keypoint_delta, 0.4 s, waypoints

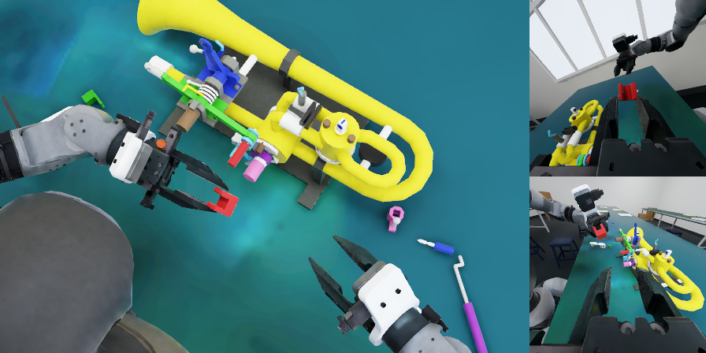R 70 748 193, -64 17 75, 75 -6 65, 33. L -59 740 259, 88 1 -47, -45 34 -83, 23. Camera 949, 0 93 36, 100 0 0

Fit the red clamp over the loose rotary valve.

R500500500504500503497501497 L488524474514427535494452513
